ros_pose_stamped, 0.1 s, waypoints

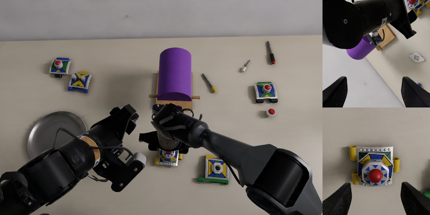R 245 -1 91, 1 0 -100, -11 -99 0, 59. L 216 96 339, 62 -32 -72, -43 63 -65, 64. Camera 10 -1 872, 43 3 -90, 1 -100 -3
right_pose: {position: {x: 0.2447, y: -0.0013, z: 0.0910}, orientation: {x: 0.998, y: -0.056, z: 0.005, w: 0.001}}
right_gripper: {position: 0.0593}
left_pose: {position: {x: 0.2162, y: 0.0957, z: 0.3385}, orientation: {x: -0.329, y: 0.867, z: -0.278, w: 0.251}}
left_gripper: {position: 0.0638}

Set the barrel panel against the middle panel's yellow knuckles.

right_pose: {position: {x: 0.2439, y: -0.0015, z: 0.0912}, orientation: {x: 0.998, y: -0.056, z: 0.002, w: 0.006}}
right_gripper: {position: 0.0601}
left_pose: {position: {x: 0.2569, y: 0.0930, z: 0.3606}, orientation: {x: -0.400, y: 0.815, z: -0.309, w: 0.282}}
left_gripper: {position: 0.0639}
